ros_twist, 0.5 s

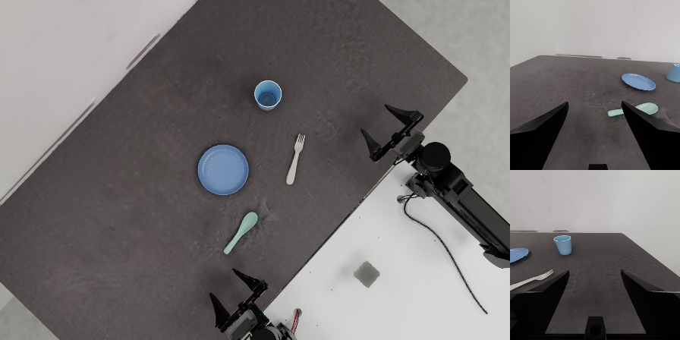R 235 -317 118, 97 -8 -22, -7 -100 3, 88. L 231 283 96, 96 -5 -27, -3 -100 6, 88. Camera 340 51 1092, 4 -5 -100, -73 -68 0

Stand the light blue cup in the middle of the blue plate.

right_twist: {linear: {x: 0.094, y: 0.053, z: 0.032}, angular: {x: 0.00, y: 0.11, z: 0.20}}
right_gripper: {position: 0.088}
left_twist: {linear: {x: 0.000, y: 0.000, z: 0.000}, angular: {x: 0.00, y: 0.00, z: 0.00}}
left_gripper: {position: 0.088}
